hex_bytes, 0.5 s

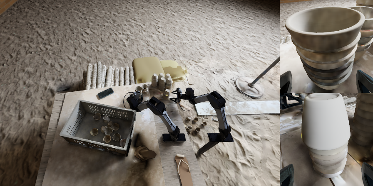R 355 1205 857, -91 29 30, 32 3 95, 89. L -3 1201 858, 20 25 95, 98 4 -22, 86. Camera 1255, 2 81 59, 100 -2 0

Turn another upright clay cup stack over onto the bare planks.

9747E66F089E85BAC014C7C37DC90481B85C7E92DE
